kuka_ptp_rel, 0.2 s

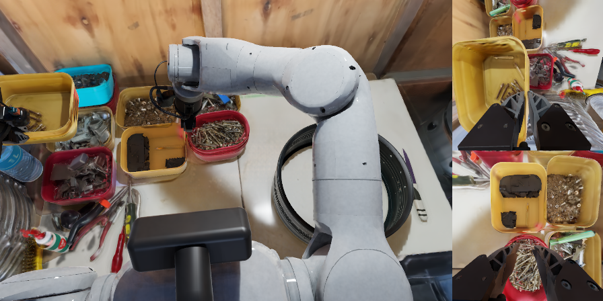R joints -160 83 142 -73 71 39 43, 475 32 150, 5 15 -99, 100 -2 5, 30. L joints -100 -45 101 -113 -45 9 -58, 365 376 323, 30 0 -96, -95 -2 -30, 2. Camera -8 -31 888, 46 -4 -89, -9 -100 0

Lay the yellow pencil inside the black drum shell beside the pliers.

R: PTP_REL {A1 -2.42, A2 4.85, A3 0.54, A4 4.59, A5 0.35, A6 1.18, A7 -0.28}
R: GRIP(29.6)
L: GRIP(0.0)
